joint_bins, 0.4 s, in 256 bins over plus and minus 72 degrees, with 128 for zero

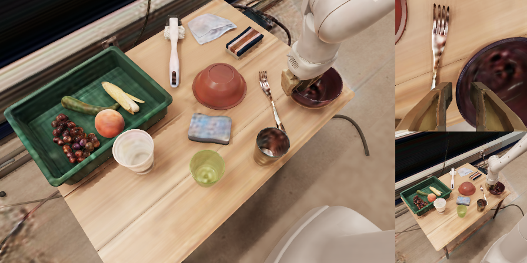R joints -14 35 41 113 -34 50 -106, 415 -194 64, -3 -6 -100, -40 -91 6, 43. Camera 297 271 618, 33 -31 -89, -69 -72 -1

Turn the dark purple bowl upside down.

128 129 128 128 127 127 129 0
